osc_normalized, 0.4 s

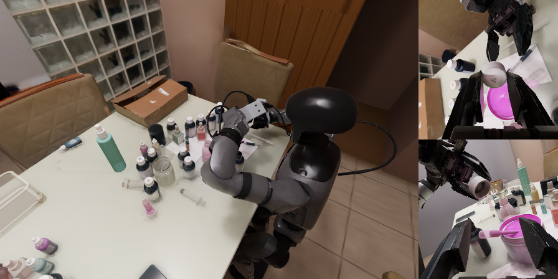R 247 -127 127, 33 93 17, 90 -25 -36, 58. L 254 -86 174, 18 -75 -64, -79 28 -55, 27. Camera 22 442 654, 41 -57 -72, -81 -59 0

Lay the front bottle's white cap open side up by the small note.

[0.131, -0.142, 0.209, 0.229, 0.072, 0.126, -0.46, 0.062, -0.073, 0.060, -0.248, -0.119, -0.080, 1.00]
